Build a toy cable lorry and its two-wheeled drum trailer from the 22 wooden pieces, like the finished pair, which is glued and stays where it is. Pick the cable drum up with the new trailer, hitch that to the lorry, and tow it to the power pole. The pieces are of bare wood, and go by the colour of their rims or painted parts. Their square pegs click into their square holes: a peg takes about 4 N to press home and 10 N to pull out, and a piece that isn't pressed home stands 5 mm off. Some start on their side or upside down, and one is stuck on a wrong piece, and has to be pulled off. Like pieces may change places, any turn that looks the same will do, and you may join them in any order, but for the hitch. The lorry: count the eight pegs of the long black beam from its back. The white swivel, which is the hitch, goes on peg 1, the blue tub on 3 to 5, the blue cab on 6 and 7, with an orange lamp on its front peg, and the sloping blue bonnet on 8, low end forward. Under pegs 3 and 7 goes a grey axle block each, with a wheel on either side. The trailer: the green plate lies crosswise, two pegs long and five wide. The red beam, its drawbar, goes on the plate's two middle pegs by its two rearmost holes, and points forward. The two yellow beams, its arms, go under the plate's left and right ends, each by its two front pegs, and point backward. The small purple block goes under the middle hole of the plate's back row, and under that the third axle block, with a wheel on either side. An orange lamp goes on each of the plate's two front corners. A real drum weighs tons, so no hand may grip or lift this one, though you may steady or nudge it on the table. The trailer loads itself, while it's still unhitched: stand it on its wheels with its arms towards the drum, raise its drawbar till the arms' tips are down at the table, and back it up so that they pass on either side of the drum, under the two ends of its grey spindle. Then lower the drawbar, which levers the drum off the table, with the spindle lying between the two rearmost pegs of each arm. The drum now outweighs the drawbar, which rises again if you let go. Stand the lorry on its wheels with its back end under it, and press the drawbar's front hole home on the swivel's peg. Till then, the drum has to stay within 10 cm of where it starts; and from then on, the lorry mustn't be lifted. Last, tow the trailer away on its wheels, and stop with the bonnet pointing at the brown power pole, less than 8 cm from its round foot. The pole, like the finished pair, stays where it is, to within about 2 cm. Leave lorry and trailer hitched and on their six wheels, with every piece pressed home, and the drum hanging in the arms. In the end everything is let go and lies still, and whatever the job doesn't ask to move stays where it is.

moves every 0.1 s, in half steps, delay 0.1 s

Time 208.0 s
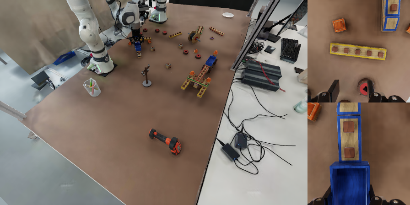C556 R457681537500600499598500518053e404525488 L467655598500600500402500481046e511524688

hold
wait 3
R500500503 L498498501496504495509
R498500501 L497496503492506494509
R498482501 L493492504484512484507
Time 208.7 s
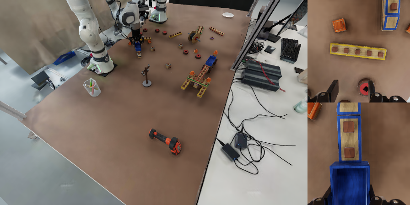C556 R457681537500600499598500518053e403525488 L467655598501600499402501482051e511524689

R500464500 L490488506478516480500
R502440509507506505490 L486482509473520473500
R504422517511510509490 L483478511470524470500
R507424533518518516490 L485476513469524466500
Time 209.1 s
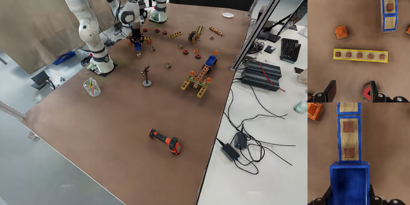C556 R457677537498600501599502516053e399524487 L465654598512599489401510490055e511524690

R509432545524524522490 L485476513468524464500
R508444550527526529490 L487476513471524462500
R510454552528528534490 L492476515471522459500
R512458555528530537490 L495474512474520456500
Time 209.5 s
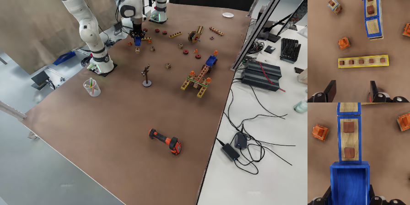C556 R457667542486598514599514503053e393523485 L461651600527591469404529501055e509523694

R513462557528530539490 L495472509473520455500
R515464558525530542490 L492470506474518454500
R515468558523528543490 L488470502473518452500
R518470556523528546490 L484474500475516451500
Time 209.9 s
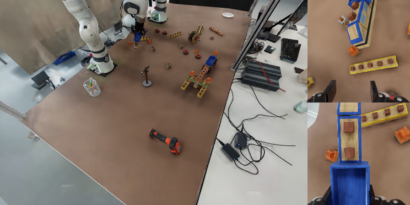C556 R458660550472591530594532492053e396524484 L461647603541579454413549506055e507524695

R519470554521530547490 L479476497476516452500
R522470552520530549490 L476480496477514451500
R524470550518530550490 L475482495479512450500
R524470550515528552490 L475482495478510448500
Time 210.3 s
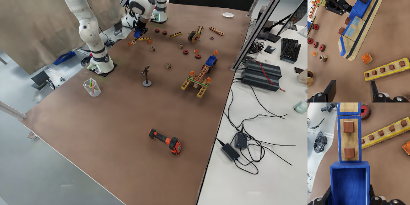C556 R458654556460581543586549486053e403524484 L459643604552563443426567507055e503525693

R524470550514528554490 L472484495479510447500
R524470550512526555490 L471484496479510447500
R523470549511526556490 L469486497480508449500
R524472548509524558490 L469486500482506447500
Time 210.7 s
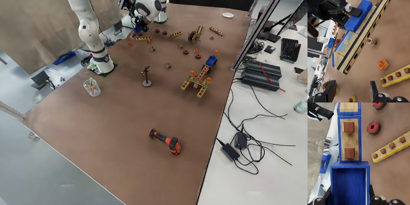C556 R459648563449566555570569483053e412527484 L457640605561542433446584503055e494528687

R524472548509522560490 L469484500482504447500
R524474548507520562490 L469484500481502446500
R524474545506518563490 L469484503482500444500
R524476545506516563490 L473486499484498446500
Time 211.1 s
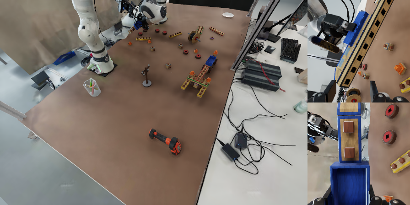C556 R460641570440547564549585484053e421530485 L455637607566519427468595496055e484534681

R526476544504514564490 L479486494486496446500
R525482539502512558490 L496490477491496458500
R523488530500508550490 L510492465494494471500
R519494526498506541490 L519492461497494481500
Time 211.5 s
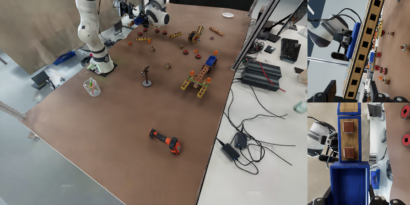C556 R462635577434527570525596487053e431535485 L453635607567499426488599488055e475541676

R515498518497504534490 L519486463500494487500
R513500515496502532490 L516484469501496489500
R512500514496502529490 L514486476502496490500
R512502514496502529490 L513488478504496492500
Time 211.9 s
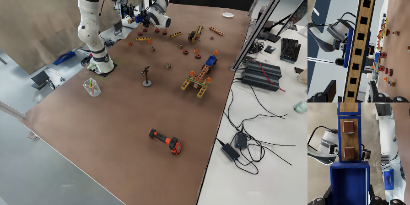C556 R463632580432517572512599489053e436539485 L456635602568495426492599486055e474542673

R510504512495502528490 L513490478504496492500
R509508508494502524490 L512490483504498492500
R509508508494500524490 L508492485502498493500
R509506508495500525490 L507492489503498495500
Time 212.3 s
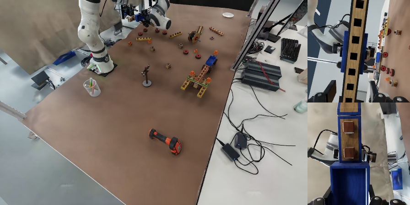C556 R464631581432512572506599490053e438540486 L457635600568494427493599486055e475542673

R509508508495500522490 L504494492503498495500
R509512505494500518490 L504494492503498495500
R507514502493500516490 L504494492503498495500
R506514501492500515490 L503494495503498495500
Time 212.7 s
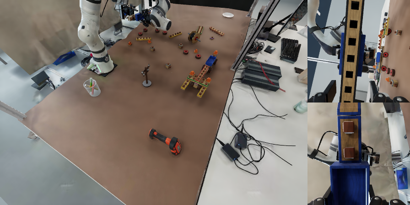C556 R464630582431509572503600491053e440541486 L458634600568494427494599486055e475542673

R506514501492500515490 L502494496
R506514501493500514490 L500494500
R506514501495500512490 L497496503
R504512499496500508490 L497496503
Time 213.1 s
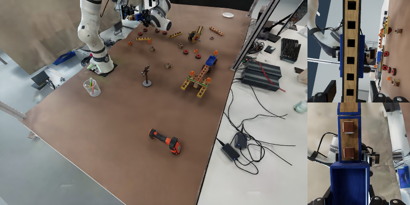C556 R465631582431507572499599489053e441542486 L458634599569494427496599488055e475542672

R502508499 L497496503
hold
hold
R499496498
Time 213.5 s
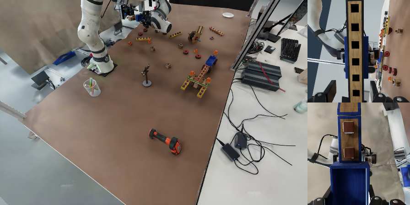C556 R465632582431505572495599488053e443544486 L458634599568494427496599488055e475542672

R499496498
R496498498
R496500498
R495500497
R495500497
R495500497
R495500497
R495500497
R495502497
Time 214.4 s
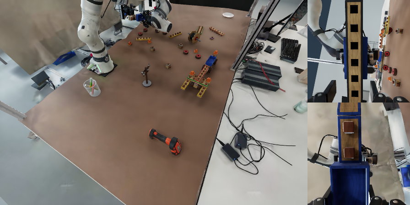C556 R466632582431506572496599488053e443544486 L458633599569494428496599487055e475542672

R494502499
R494502499
R497502500
hold
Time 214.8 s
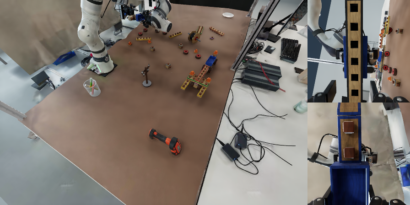C556 R465632582431506572496599488053e442544486 L458633599569494428496599487055e475542672

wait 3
L509500492
L519500482500502500500
L528498471
L537498464
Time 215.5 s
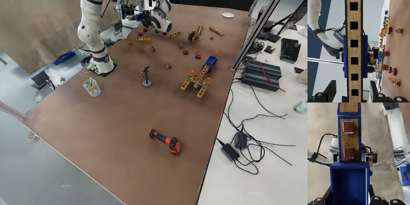C556 R465632582431506572496599488053e442543486 L459633598569494428496599487055e476542672

L532500470
L531500472503506500500
L525502474504506502500
L524502475504508502500
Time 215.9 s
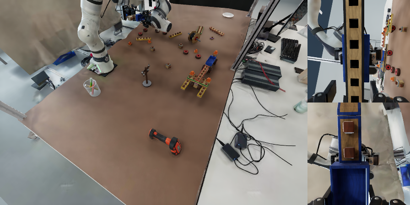C556 R465632582431506572496599488053e442543486 L463633594570492429497599486055e477542670

L519502479504506502500
L519502479503506503500
L517502480504506505500
L517502480504506505500
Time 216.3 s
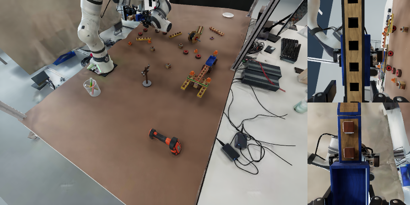C556 R465632582431506572496599488053e442543486 L465632592570492429498599486055e478542670

L517504483505506503500
L517504486504506502500
L514504488504506502500
L511504491504506502500
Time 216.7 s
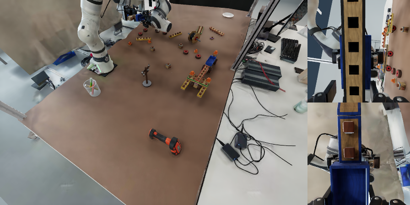C556 R465632582431506572496599488053e442543486 L467632590570492429497599486055e479541669

L508504491503506503500
L508504491503506503500
L506506492503506503500
L506506492503506503500
L506506492503506503500
L508504494503506503500
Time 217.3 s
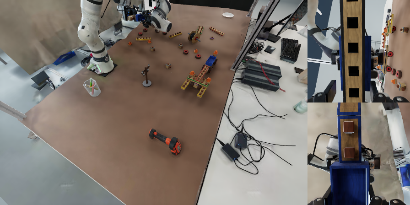C556 R465632582431507572496599487053e442543486 L467632589569492428497599487055e480541670

L506500498
hold
hold
hold
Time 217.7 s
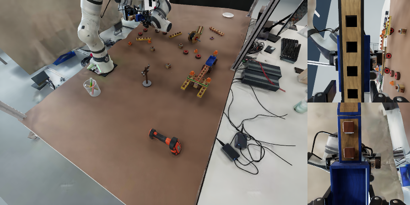C556 R465632582431507572496599487053e442543486 L468633589568494427496599488055e481539671

hold
L497504500
L497504500500500500460
L497504500500500500460
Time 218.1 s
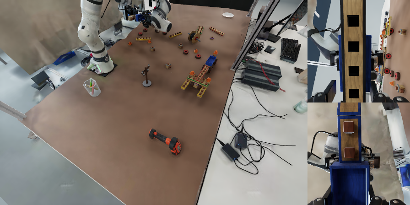C556 R465632582431507572496599487053e442543486 L468632589567494426496599488053e481539671

L498504501500500500460
L498504501500500500460
L500500500499498498467
L500500500499498498468
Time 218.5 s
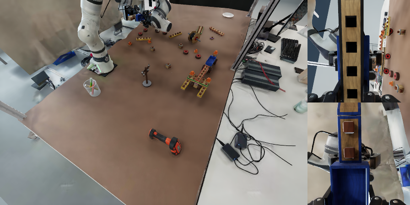C556 R465632582431507572496599488053e442543486 L468633589567495426495599488032e481539671

L500500500499498498469
L500500500499498498469
hold
hold
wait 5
